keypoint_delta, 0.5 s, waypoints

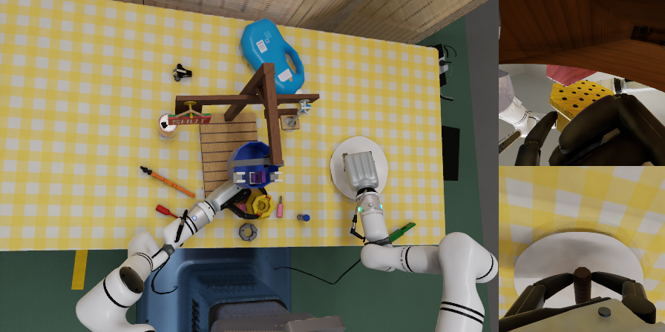R 563 979 96, 23 97 4, -20 1 98, 18, tips -7 79 132, -5 121 138, -14 89 85, -32 88 81, -51 93 79. L 268 928 -10, 92 -16 -37, 39 15 91, 58, tips 13 58 135, 15 135 143, 20 86 84, 37 87 77, 56 94 73. Camera 1032, 25 96 10, 97 -25 0

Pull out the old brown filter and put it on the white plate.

R501525503504498519512497483t500500500i500500500 L500500500482493459518507542t500500500i500500500
